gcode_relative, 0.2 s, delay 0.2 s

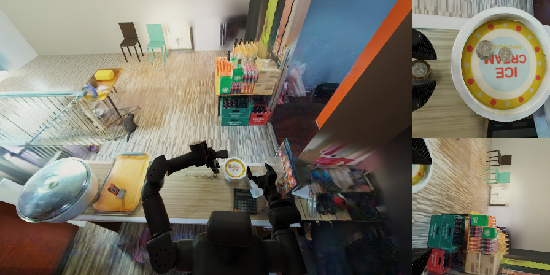R 478 -222 219, 96 14 -25, 15 -99 1, 105. L 510 16 97, 0 -35 -94, -100 4 -1, 29. Camera -42 60 1149, 62 3 -78, 1 -100 -3

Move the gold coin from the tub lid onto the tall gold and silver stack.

T2 G91 G1 X0.3 Y1.7 Z-10.5 A0.0 B0.2 C0.7 S24.8
